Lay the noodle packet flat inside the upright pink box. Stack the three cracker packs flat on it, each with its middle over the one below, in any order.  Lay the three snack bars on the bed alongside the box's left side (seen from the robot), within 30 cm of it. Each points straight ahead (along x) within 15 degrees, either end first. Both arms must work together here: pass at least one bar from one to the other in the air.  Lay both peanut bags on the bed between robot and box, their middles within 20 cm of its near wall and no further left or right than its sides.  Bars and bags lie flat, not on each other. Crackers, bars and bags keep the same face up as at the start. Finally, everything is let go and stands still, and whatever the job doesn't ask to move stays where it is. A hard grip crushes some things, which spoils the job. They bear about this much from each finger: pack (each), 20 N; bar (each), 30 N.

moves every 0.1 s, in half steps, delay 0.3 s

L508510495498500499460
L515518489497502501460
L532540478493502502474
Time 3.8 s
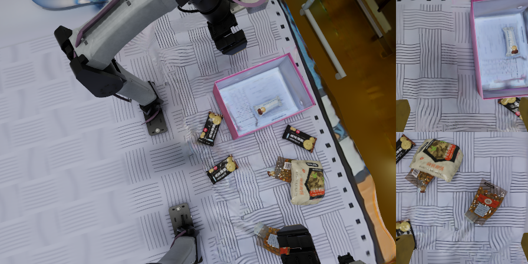C581 R558628203544589514529500404094 L521626335546588515530501404094

L544554470491502501494
L563576460487498501500
L578588455485496501500
L592596452485492501500
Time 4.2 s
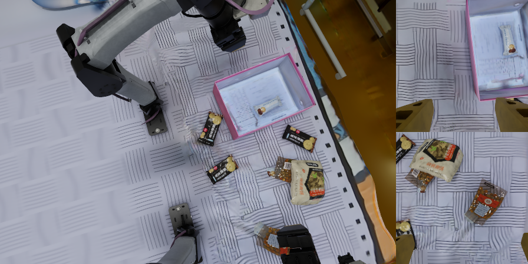C581 R558628203544589514529500404094 L524630333545589512527499404052

L598600452485490501500
L602598452486486499500
L602598454486482497500
L596592456489480496500
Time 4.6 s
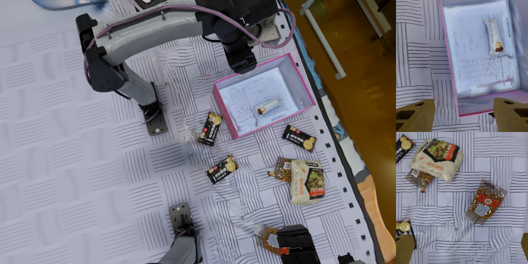C581 R558628203544589514529500404094 L534646323540591503525492403050

L592588456490480494500
L583576463492480493500
L575568467492480493500
L561552476494482493500
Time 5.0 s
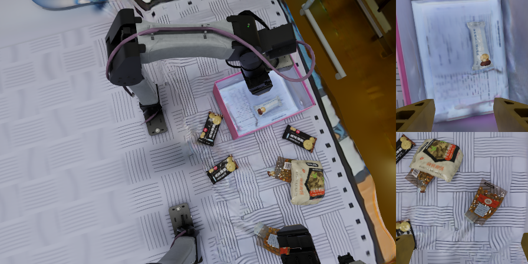C581 R558628203544589514529500404094 L548664314537593497529486405050

L550544481494484493500
L535534488495488496500
L527528491497490497500
L515520495500492500500
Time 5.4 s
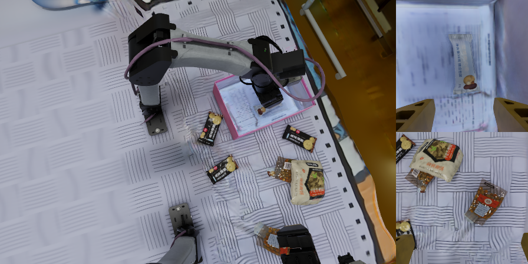C581 R558628203544589514529500404094 L559675307539592496534481408050

L508514497
L502512501
L499510502
L499510504
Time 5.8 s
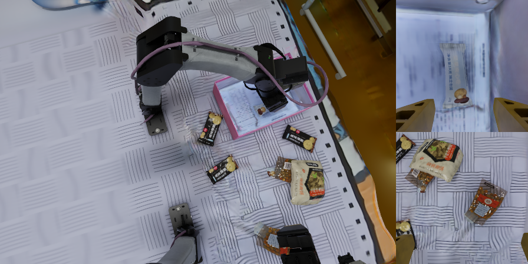C581 R558628203544589514529500404094 L563678306541591495537479410050

L499510504
L499510502
L497506501
hold
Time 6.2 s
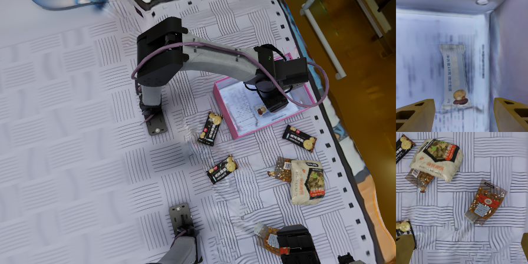C581 R558628203544589514529500404094 L563678306541591496538479410050

hold
hold
L500512500499502504500
L502526501499502508500
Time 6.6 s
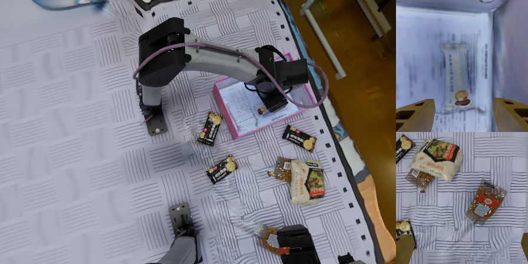C581 R558628203544589514529500404094 L563679306540591497539480410050

L504554500499502514500
L508570501499502519500
L513566501498502516500
L519552501498502512500
L522538500499502508500
L522532500498502506500
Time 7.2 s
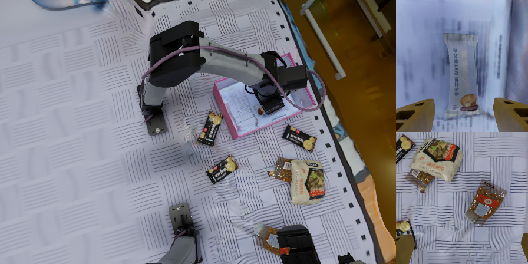C581 R558628203544589514529500404094 L562690306531595497541483410050

L518526498499502504500
L515522499499502504500
L513508499499502502495
L513504499498502499495
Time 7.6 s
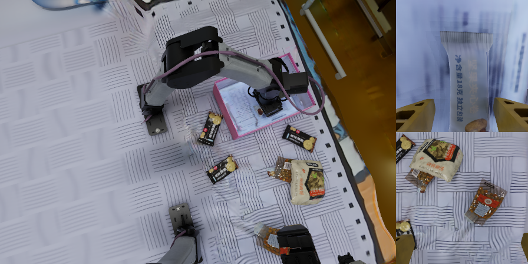C581 R558628203544589514529500404094 L563698306525597496542486410050

L505504498497502501492
L505504498497502501492
L505504498497502501492
L506502496497502501492
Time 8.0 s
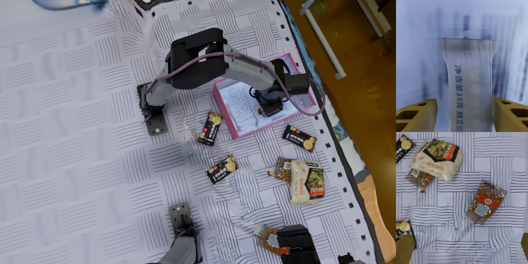C581 R558628203544589514529500404094 L564700306523597497542487410045

L503502497497502501492
L499502497497502501492
L497502497499502502492
L497502497499502502492
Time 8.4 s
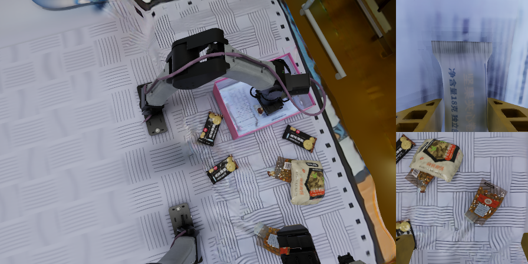C581 R558628203544589514529500404094 L565700306523597497542487410035

L497502497499500502492
L496502499499500502495
L496500499497500501495
L490490503498500499506
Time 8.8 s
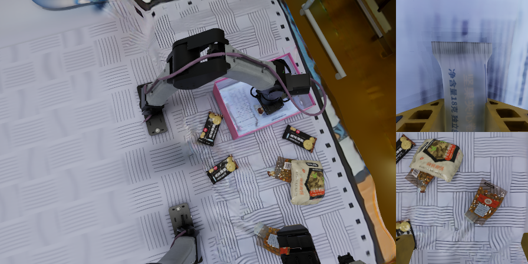C581 R558628203544589514529500404094 L565700306523597497542487410029

L485480505499500497500
L477458510499498491500
L466434515499498485500
L470418516501498481500
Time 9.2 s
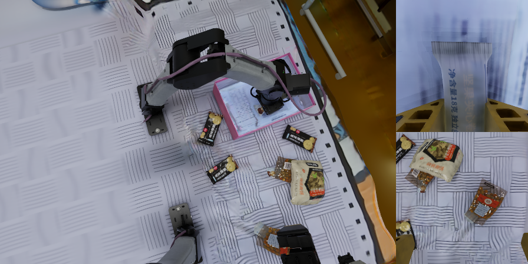C581 R558628203544589514529500404094 L565700306523597497542487410028

L488404519503500475500
L501418513503500475500
L498442510503500482500
L496464509502500488500
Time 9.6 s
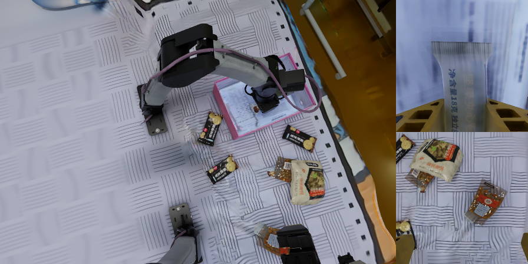C581 R558628203544589514529500404094 L561695307526596495541484410028

L498474510504498491500
L498474510504498491500
L498474510504498491500
L500474511504498491500
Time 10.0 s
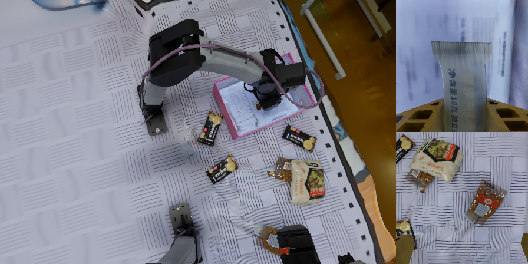C581 R558628203544589514529500404094 L561689307532595495539482410028

L500472511504498491500
L503474510504498491500
L503482508503498493500
L503494503
L503502503
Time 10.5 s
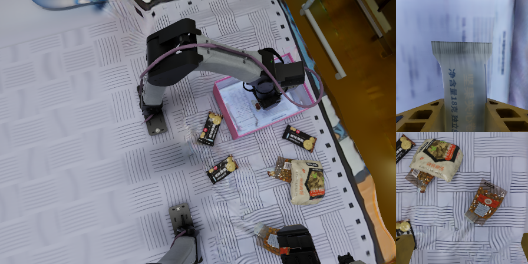C581 R558628203544589514529500404094 L560687307533594495539481410028

L501504503
L501504503
L501504503
L499504502
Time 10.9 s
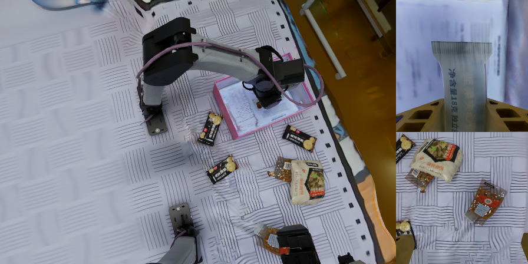C581 R558628203544589514529500404094 L561685308536593495538481410028

L499504502
hold
hold
hold
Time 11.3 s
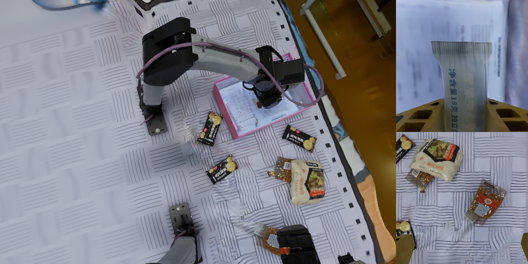C581 R558628203544589514529500404094 L561685308536593496539481410028

hold
L500490500499500497500
L500476500500500494500
L500444500501500486500
L501412498501500475500
L500378506502500467500
L496362516504500461500
L478392551509502471500
L459424583515504482500
L440462612519506495500
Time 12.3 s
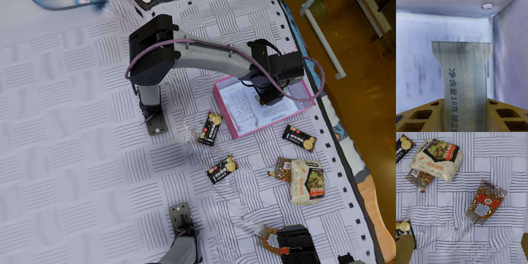C581 R558628203544589514529500404094 L561673309547588497537478410028

L428482620521508502500
L424496619521512508500
L428502614520516510500
L435534601512522518500
